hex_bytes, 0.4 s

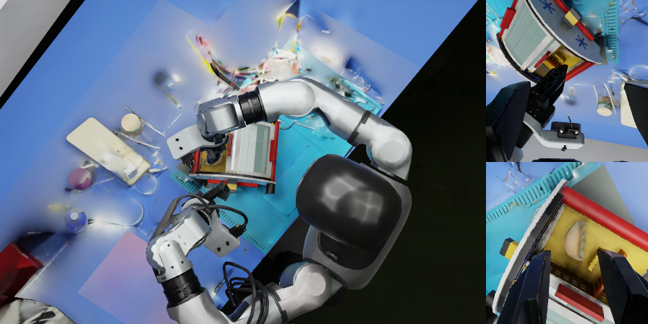R -74 1088 217, -13 96 -24, -38 17 91, 34. L -67 981 106, 11 91 40, -79 32 -52, 73. Camera 1206, 0 98 18, 100 0 0

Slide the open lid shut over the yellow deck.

8017FC80380080080094A8008008008008008001A9
